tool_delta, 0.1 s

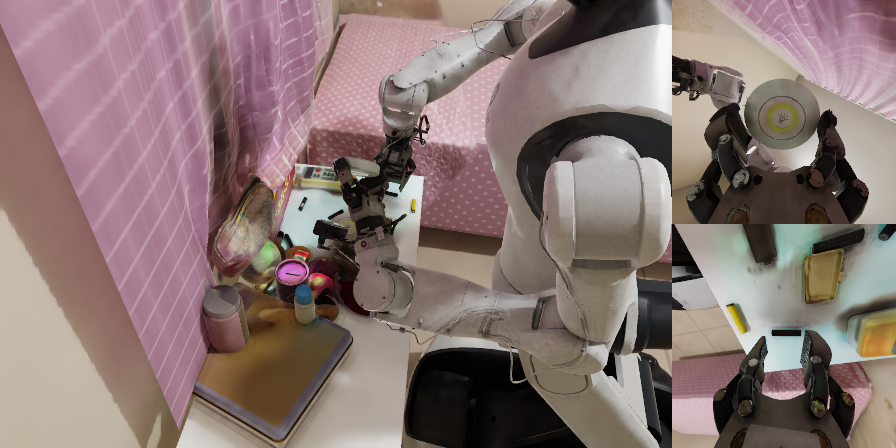R 134 908 1037, -6 98 -20, -93 1 36, 48. L 36 673 825, -20 -43 88, -60 -66 -46, 95. Camera 936, 0 71 71, 100 1 0

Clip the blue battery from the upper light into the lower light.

R520502459499505496499 L500500500500500500465
